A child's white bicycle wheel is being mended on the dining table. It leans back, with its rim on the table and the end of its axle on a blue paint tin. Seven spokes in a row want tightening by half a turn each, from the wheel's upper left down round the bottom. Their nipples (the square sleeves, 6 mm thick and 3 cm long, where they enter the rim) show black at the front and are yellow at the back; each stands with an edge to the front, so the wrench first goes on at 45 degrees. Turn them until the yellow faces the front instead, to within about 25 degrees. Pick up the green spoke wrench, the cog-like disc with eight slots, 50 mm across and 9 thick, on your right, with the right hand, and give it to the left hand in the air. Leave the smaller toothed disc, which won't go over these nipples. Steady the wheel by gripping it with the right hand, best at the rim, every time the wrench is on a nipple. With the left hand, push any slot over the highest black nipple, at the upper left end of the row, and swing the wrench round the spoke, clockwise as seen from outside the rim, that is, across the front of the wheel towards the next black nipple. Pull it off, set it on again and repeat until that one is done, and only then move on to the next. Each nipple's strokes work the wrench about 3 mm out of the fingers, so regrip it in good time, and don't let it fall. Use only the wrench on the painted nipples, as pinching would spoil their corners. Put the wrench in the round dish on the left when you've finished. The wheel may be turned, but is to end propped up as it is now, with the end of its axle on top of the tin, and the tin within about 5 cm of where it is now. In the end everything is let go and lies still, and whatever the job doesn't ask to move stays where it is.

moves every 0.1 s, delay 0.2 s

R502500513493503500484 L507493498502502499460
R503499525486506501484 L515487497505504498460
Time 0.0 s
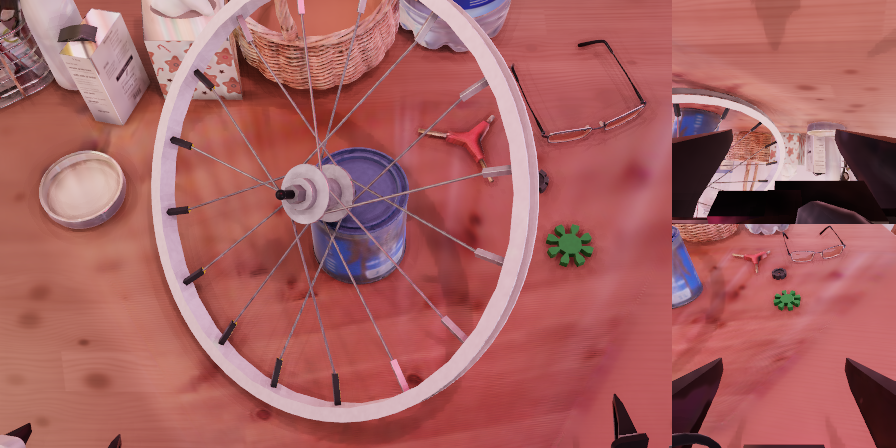C561 R565680309483546587402494484088 L434689303517559579401508515088

R505495535485508502491 L522480495507505497460
R505494537485508502500 L524476494508505496474
R505497535484508501500 L525474494509504495486
R505498532484508501500 L524474495509504495495
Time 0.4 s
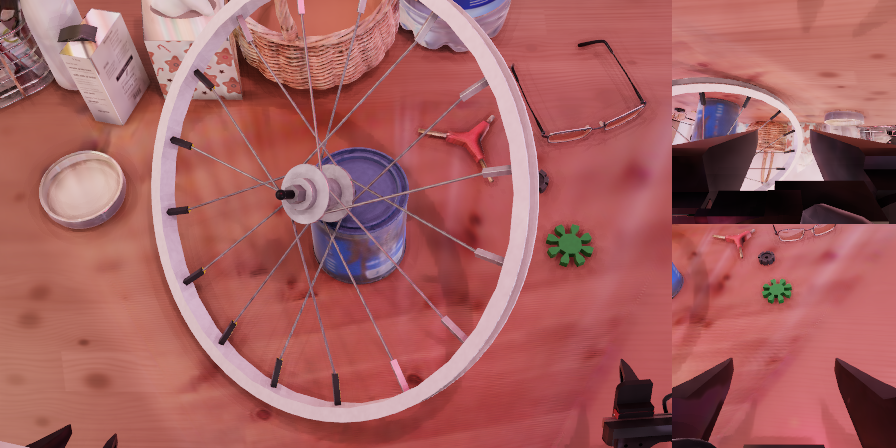C561 R567680318488561578401491492073 L441684302525553581403509524040

R504501519488506501500 L515481498506501496500
R504502518487506501500 L516479499507502496500
R504502523484507501500 L522477497508504496500
R504502518488505501500 L518481498507503496500
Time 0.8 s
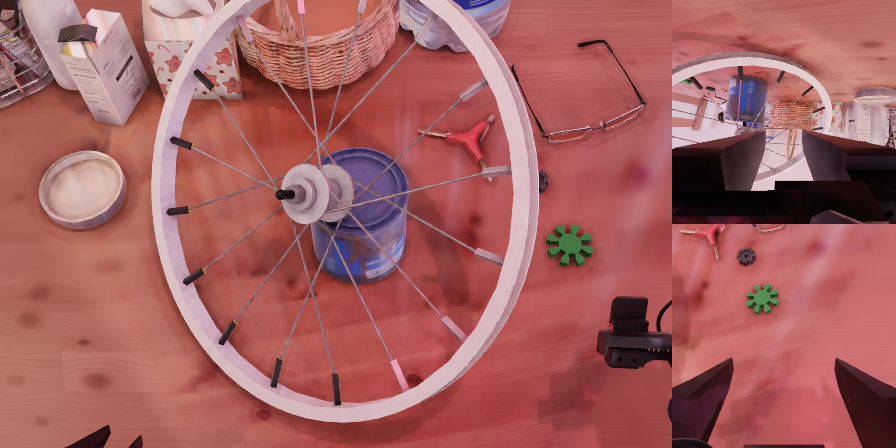C561 R568678329493574567401489502073 L450676299534544583406511532031

R502505516487505501500 L518481499508502496500
R501506521484506501500 L524479498509504496500
R500505516487505500500 L519482498507503496500
R499509513486506500500 L520482499508503496500
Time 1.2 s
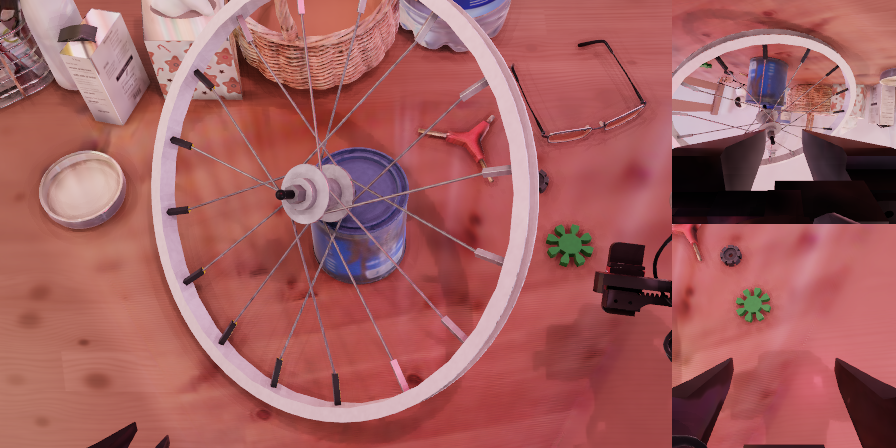C561 R569678338496584555401489510073 L458670298541535584409512540031

R496511517483507501500 L527481498509504496500
R496510514487506501500 L522485499507504496500
R494513511486506500500 L523485499508504496500
R492515515483506500500 L529486498509505496500
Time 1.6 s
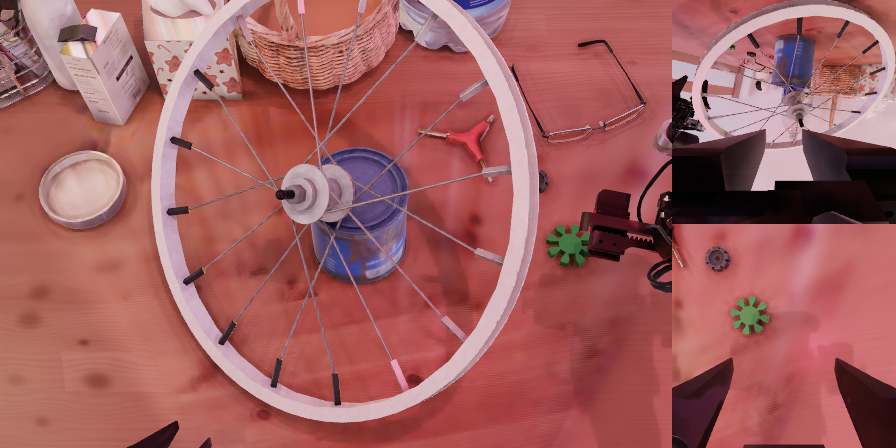C561 R568680346498592540402490519073 L468664296549526584413512547031

R493515511486505500500 L524488498508504497500
R492517508485506500500 L524487500508504495500
R489518512483507501500 L530488500509505496500
R491518509486505500500 L525490499508505497500
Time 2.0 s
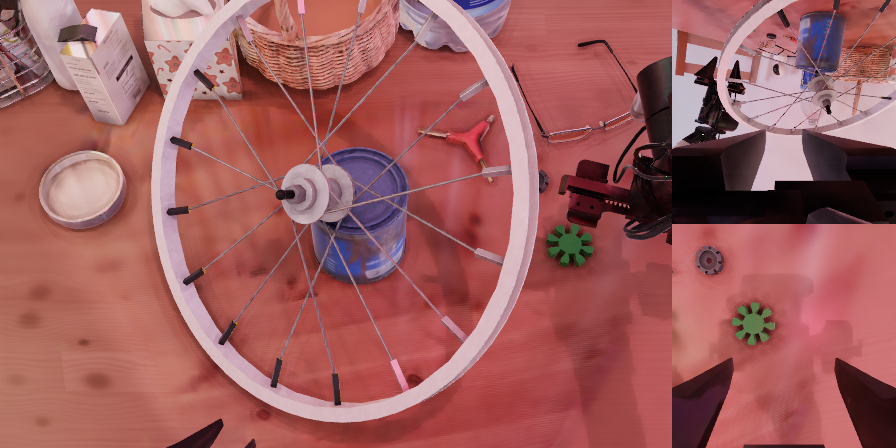C561 R566684353500597526404493527073 L477660296555516582416511553031

R492519503487504500500 L521489498507505496500
R490519505488504500500 L518492499506504497500
R489522506488504501500 L518494498505504498500
R491519502489504500500 L514494498504503498500
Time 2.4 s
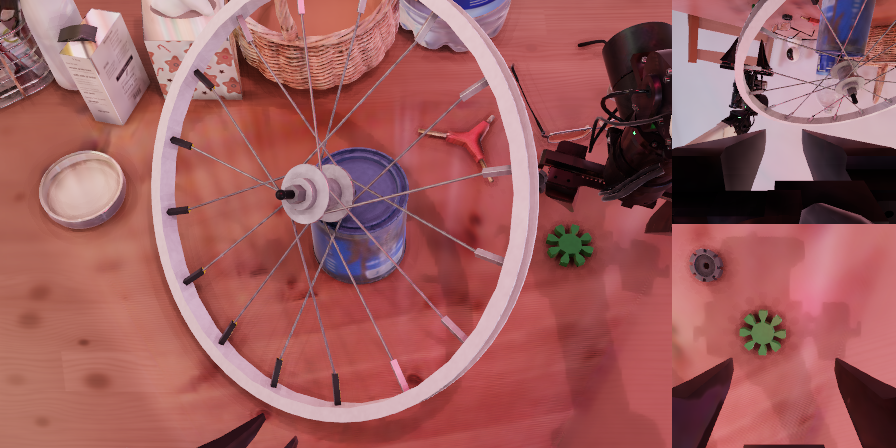C561 R562689359500599512406496533073 L486658296559508580419510559031

R494516499493502500500 L511494499504502498500
R495515496495501500500 L509495499503502499500
R496514496497500500500 L508496499503502499500
R496514497 L507497499502502499500
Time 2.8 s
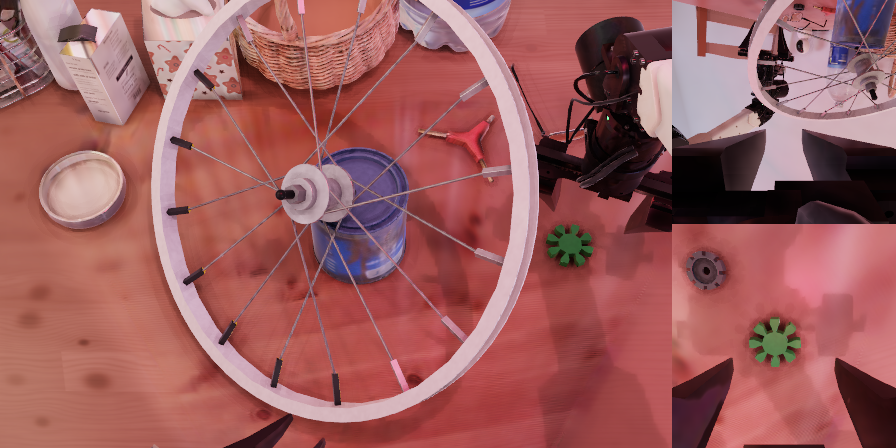C561 R560695361500600504407498537073 L490657295562503579421509561031

R496513497 L507498499
R496513497 L506497499502502500500
R496513497 L507497499502502500500
R497511498 L505498500
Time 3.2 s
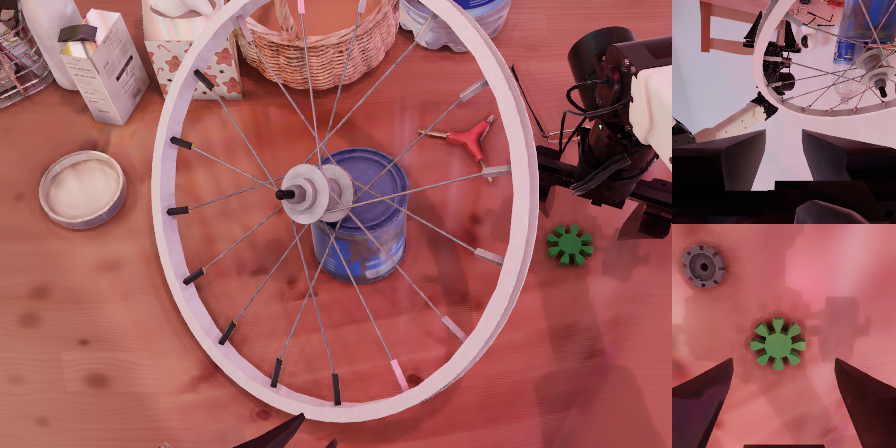C561 R558697361499600503407498537073 L493656295563501578423509563031

R498508497 L503499500
R499506497
R499505497
R499505497
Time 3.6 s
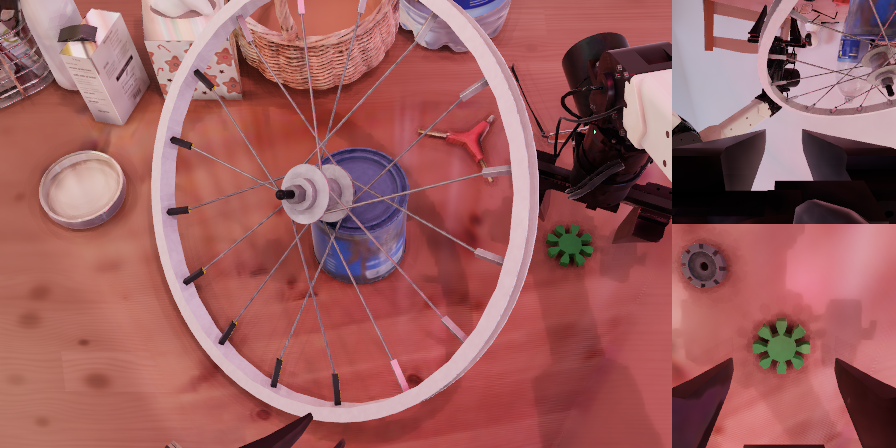C561 R558699361499600503407498537073 L494655295564500577423508564031

R499505497
R500504497
R500503498
R500502498
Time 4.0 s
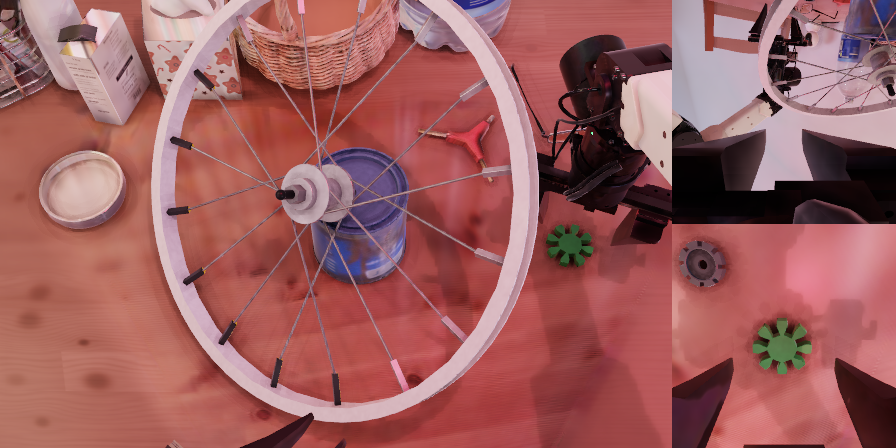C561 R557700361500600502407499537073 L494655295564500577424508564031

hold
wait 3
R500506500
R499511501500499500500
R498513502
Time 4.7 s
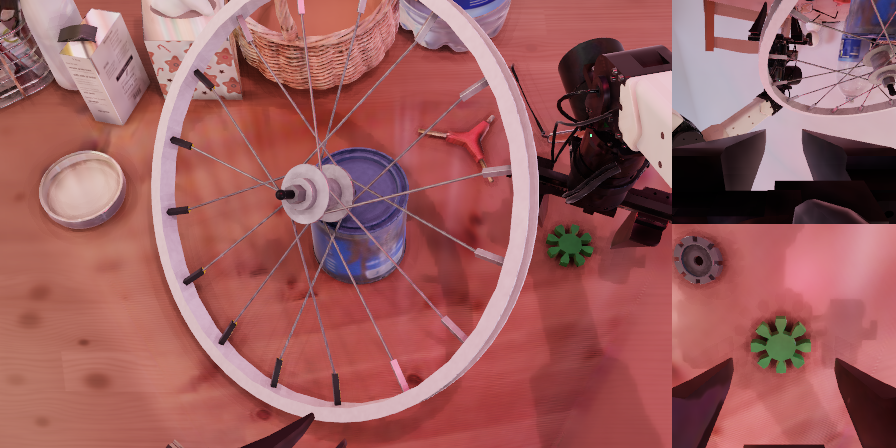C561 R557701360500600501407499537073 L494655295564500577424508564031

R498511503
R498508503501498500500
R499508502
R499506502
